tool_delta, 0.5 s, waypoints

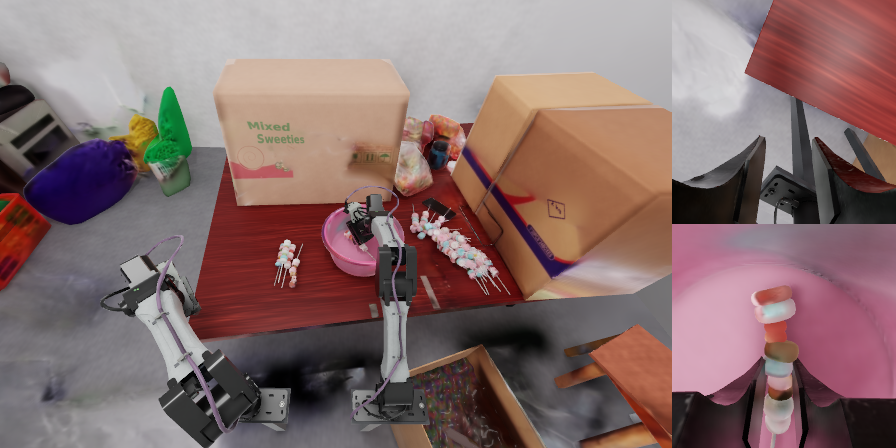R 105 857 660, -39 81 44, 76 2 65, 21. L -390 725 291, -23 91 35, 83 -1 56, 38. Camera 889, 2 76 65, 100 -2 0

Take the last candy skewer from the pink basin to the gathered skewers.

R546496433496506498495 L500500500500500500501
